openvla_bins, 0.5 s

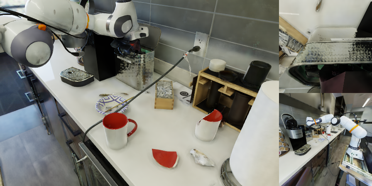R -8 -167 1041, 18 70 69, -69 -42 60, 49. Camera 547, 1 -84 -54

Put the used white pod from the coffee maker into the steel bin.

128 130 130 128 129 127 183
